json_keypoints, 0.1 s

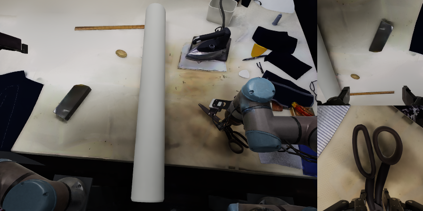R 333 -231 41, 0 1 -100, -57 82 1, 32. L 373 442 429, 48 -1 -88, 1 100 -1, 88. Camera 73 -1 773, 42 8 -90, 9 -99 -5
{"right": {"points": [333.6, -232.1, 160.9, 348.2, -252.5, 40.8, 318.7, -210.1, 41.1]}, "left": {"points": [315.7, 443.4, 534.1, 373.8, 495.8, 428.3, 372.5, 388.2, 429.1]}}

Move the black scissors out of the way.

{"right": {"points": [311.7, -231.7, 158.9, 319.3, -237.3, 38.9, 303.4, -225.1, 39.0]}}
